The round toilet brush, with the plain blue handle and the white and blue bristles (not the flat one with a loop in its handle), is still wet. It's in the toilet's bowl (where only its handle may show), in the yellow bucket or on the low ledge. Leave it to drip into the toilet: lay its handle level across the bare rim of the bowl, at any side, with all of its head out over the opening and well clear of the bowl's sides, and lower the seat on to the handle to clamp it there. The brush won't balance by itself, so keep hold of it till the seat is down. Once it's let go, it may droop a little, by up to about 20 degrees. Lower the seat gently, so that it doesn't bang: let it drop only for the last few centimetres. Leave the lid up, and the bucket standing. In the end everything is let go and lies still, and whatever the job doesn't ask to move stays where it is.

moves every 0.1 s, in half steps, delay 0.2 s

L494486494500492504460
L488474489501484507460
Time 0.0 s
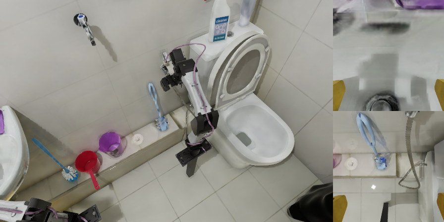C557 R498707429476588541585499553094 L304678308457555572586500552094

L486440481501472519475
L486406476502462529494
L518370489505456544500
L548350504509454553500
L589368525515466552500
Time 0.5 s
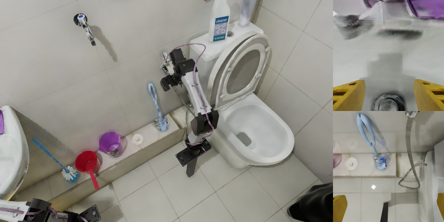C557 R498707429476588541585499553094 L302673306446553565579505562050

L607384530519474547500
L601420524521482539500
L582450521521484532500
L557464516520482530500
L549460516524482532500
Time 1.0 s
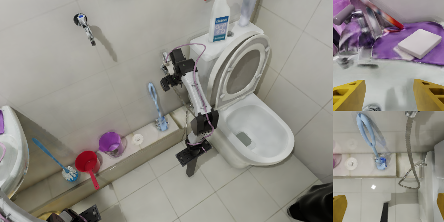C557 R498707429476588541585499553094 L326655317432532566573522564050

L541446516531478531500
L541438521539474529500
L550450546541474521500
L559474570540476511500
L563504583534474505500
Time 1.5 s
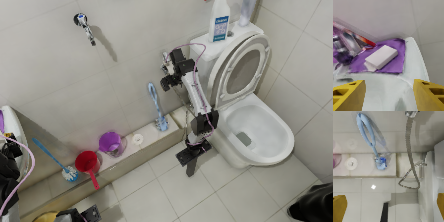C557 R498707429476588541585499553094 L344653328433515573573530561050

L563530592528474499500
L559556590522474494500
L556568584521474491500
L549578568522476489500
L546588560525478489500
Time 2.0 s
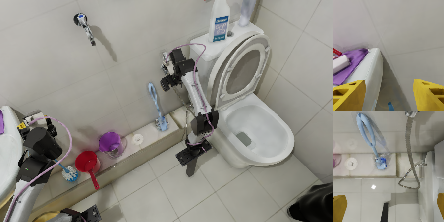C557 R498707429476588541585499553094 L362664351429506570568531566050

L542602556523480488500
L540612555521484487500
L532618550522488485500
L527624545522492485500
L518628538522492485500
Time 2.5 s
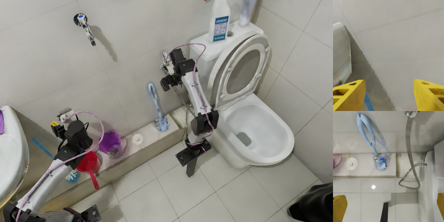C557 R498707429476588541585499553094 L373689366424506564563529572050

L512630532522492485500
L499632522520490484500
L489634515520490484500
L473634503520486484500
L458634497519482486500
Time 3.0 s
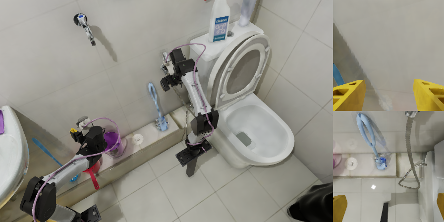C557 R498707429476588541585499553094 L376720373422508562562526574050

L441632487520478488500
L433628481520476488500
L423622470520474488500
L417614465522472489500
L407606457522470489500
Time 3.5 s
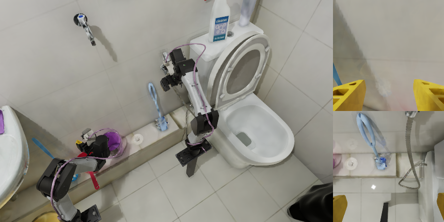C557 R498707429476588541585499553094 L368752372417511555556524579050

L404606451521468491500
L402602441517466494500
L404600435515466494500
L413590431512470495500
L419580432511472497500
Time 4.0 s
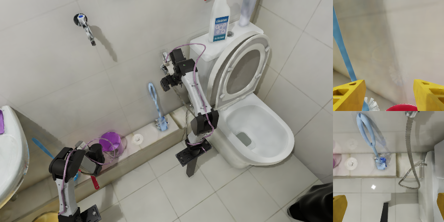C557 R498707429476588541585499553094 L349777362409514539541520589050

L436564442510478499500
L450552449508482498500
L468534464508486498500
L476524473507490499500
L485516482505494498500
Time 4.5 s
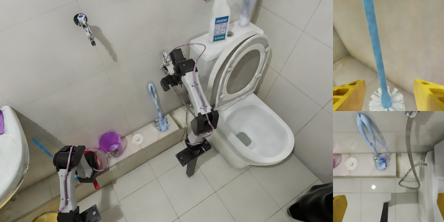C557 R498707429476588541585499553094 L335793350404515523526521594050

L489512487
L493504492
L495502493
L495502493
L495502493
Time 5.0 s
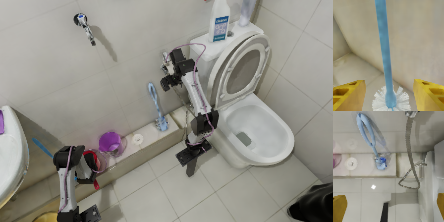C557 R498707429476588541585499553094 L334795348404515521524519595050

L497502494
L497502496
L499502497
hold
hold
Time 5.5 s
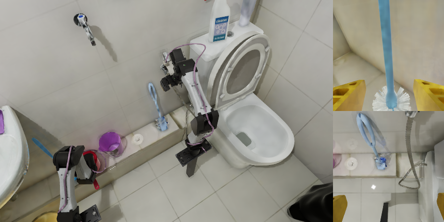C557 R498707429476588541585499553094 L333795348403515521523517596050

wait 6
L482502504499496502500
L463504509501492503500
L466504511501492503500
L468500516502494501500
L473498519502498501500
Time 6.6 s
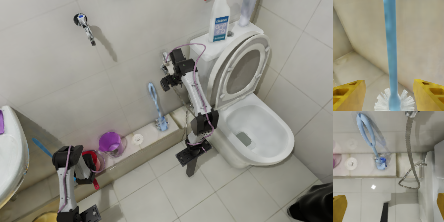C557 R498707429476588541585499553094 L328796347402515516518517597050

L471498518502496501500
L478500515
L483500514
L487500516497502501500
L485500515497500501500
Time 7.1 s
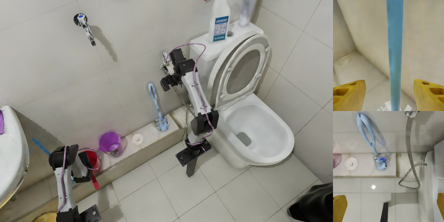C557 R498707429476588541585499553094 L324796348402514512514516598050

L482498515
L482498515500500500500
L483500514
L488500514
L495500513
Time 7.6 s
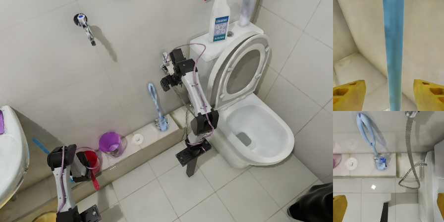C557 R498707429476588541585499553094 L320797348401513509512517598050

L499498513
L501498514
L499498513
L499498513
L500498512
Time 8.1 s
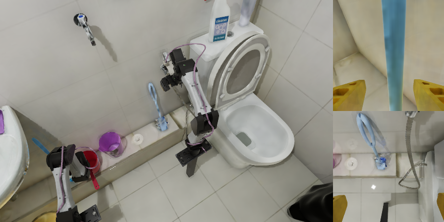C557 R498707429476588541585499553094 L319797349401514509511517598050

L501498507
hold
hold
hold
R490496485499496502468 L500500500502498501460
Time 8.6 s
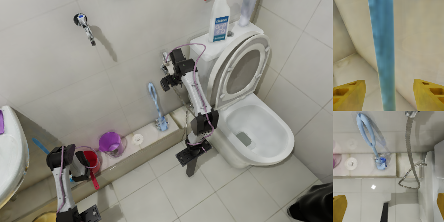C557 R498707429476588541585499553094 L319797350402514511513517598050

R483494470500490504468 L500500500502498501460
R467484440500480509483 L503494495502498501469
R456476414502474513500 L506490490499498502488
R446466383505464516500 L512480479497498501489
R445464364504458518500 L517468470495498502490
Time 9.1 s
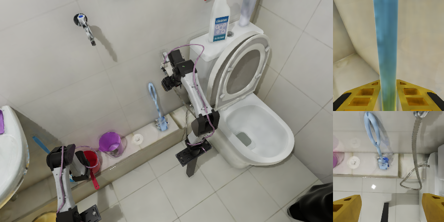C557 R493705424471587540580500559063 L319797350402514511513517598011

R451468358503454520500 L532444456484502505490
R459474360500454521500 L546422455477504508490
R467480367498456520500 L565404465473514512490
R472478374496456519500 L575398476469520515490
R479478383495456520500 L583400491466526515490
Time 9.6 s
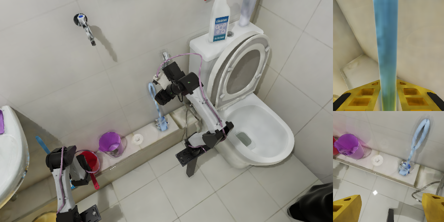C557 R483697397447578533556503583063 L326790341402515514518531593011

R482478389495456520500 L585402504465528517490
R485476395495456520500 L589400522469530519490
R486472398497454521500 L592404528469534519490
R487466408498456524500 L600410531475536520490
R487464413497456526500 L604412531479536521490
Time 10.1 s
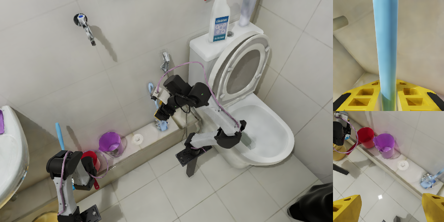C557 R480692375431571515527506596063 L343774344407511534535548580011

R489460418497458526500 L612420526486538517490
R491456417497456526500 L617420520492540514490
R494456421496456528500 L623428509499540511490
R496454425498458529500 L628438500500542509490
R500454422497458530500 L628450489501542507490
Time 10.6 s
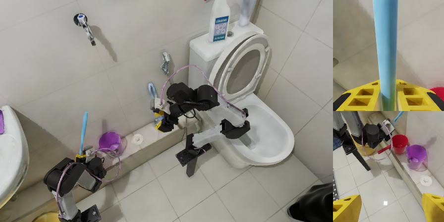C557 R478687356422562487490508599063 L367759352421506561553557563011

R500454418496456528500 L629450483503544504490
R503456421496460528500 L625452473503544502490
R502454423495462529500 L623456468503544502490
R505456421493460528500 L620460462503546504490
R507454422492462527500 L617462458503548504490
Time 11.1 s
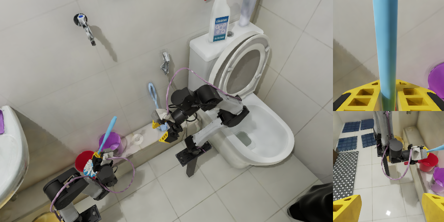C557 R481681336425550455451504587063 L399750350449503586571558540011

R512450413491460529500 L615458454505550503490
R516448406492458530500 L612456451507550499490
R516448397491456532500 L608454446508552498490
R514446393491458532500 L607452440506554497490
R519448384491458532500 L602450436507554495490
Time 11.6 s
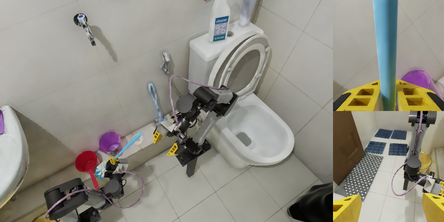C557 R487675318439538431424499565063 L423746341480502598577562515011

R524444378491458532500 L600454432509554496490
R527446382490462531500 L597462428509554500490
R525446393488468530500 L597464426509556500490
R524444415487474527500 L595460420508556498490
R524444433487480523500 L594454417509558496490
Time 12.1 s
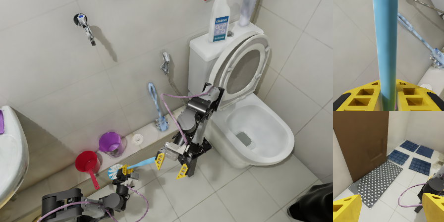C557 R492672295458533416409489541063 L441741329512499599578562491011

R519442458485486519500 L596444414511558492490
R516446472485490515500 L597440412512558491490
R505458487487496511500 L603424411511556484490
R504462493488498509500 L605410410512556479490
R501466498489500508500 L605392414511552472490
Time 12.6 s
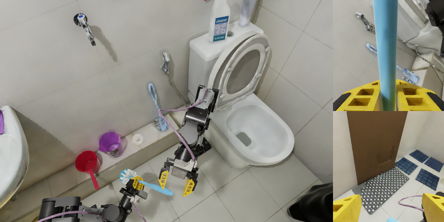C557 R496670282467530410406481529063 L459737313545496589569565468011

R502468501490500506500 L604382421509548468490
R501470503490500506500 L602372433506544464490
R501470503490500506500 L599368441503540465490
R501472503491500504500 L589376456502536467490
R501478503494502503500 L581388465502532471490
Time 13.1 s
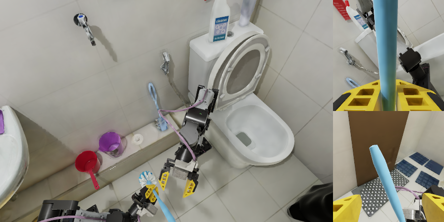C557 R497668282467528410406480528063 L480721300566483573568556452011

R501486503 L567410474501528478490
R502496501 L559428480501522482490
L541446488499518486490
L529454493500512488490
L515466497499510490490
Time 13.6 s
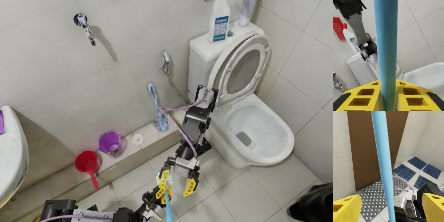C557 R497665282466524409407479529063 L494703295572471563568546442011

L509470496499508490490
L505474496500506491490
L504474497500506491490
L502472497500506491490
L502470497500506491490
